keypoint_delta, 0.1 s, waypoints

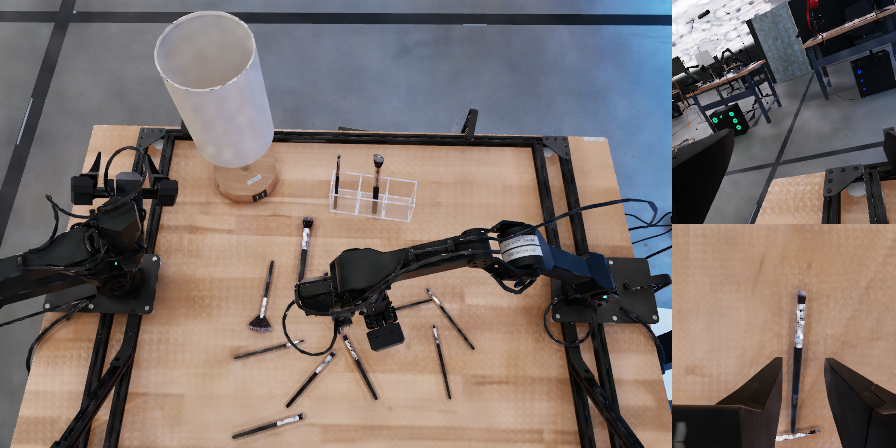R 95 985 280, 24 97 7, -28 0 96, 21. L -393 833 522, -21 1 98, 90 39 19, 80. Camera 1025, 1 91 42, 100 -1 0

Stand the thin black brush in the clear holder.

R500520500503499496500499505 L500500500
